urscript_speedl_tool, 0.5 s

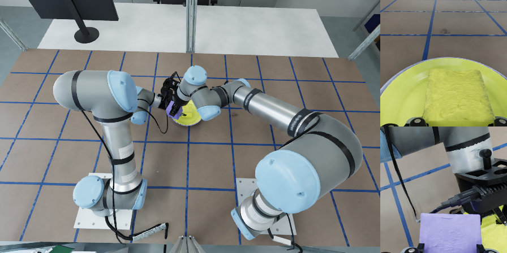R -60 805 520, -28 95 13, 41 0 91, 51. L -11 953 607, 85 53 -2, -2 0 -100, 52. Camera 996, 2 88 47, 100 -2 0

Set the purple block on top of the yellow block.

speedl(in_tool([-0.043, 0.129, -0.025, 0.16, 0.06, -0.45]), a=5) # right
rq_move(224) # right
speedl(in_tool([0.000, 0.001, 0.000, 0.00, 0.00, 0.00]), a=5) # left
rq_move(221) # left
